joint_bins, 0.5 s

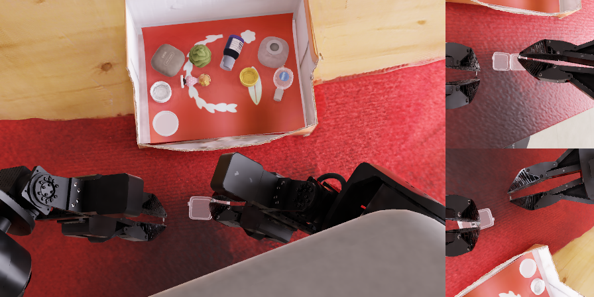R joints -3 -28 46 -130 2 69 26, 288 16 56, 24 52 -82, 90 -43 -1, 7. L joints 1 47 -32 -117 -14 24 -65, 269 106 48, -9 -57 -82, -99 15 1, 11. Camera 152 21 907, 25 -3 -97, -11 -99 0

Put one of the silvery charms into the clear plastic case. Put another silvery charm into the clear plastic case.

125 133 133 143 129 118 127 0 120 128 130 139 132 120 123 0
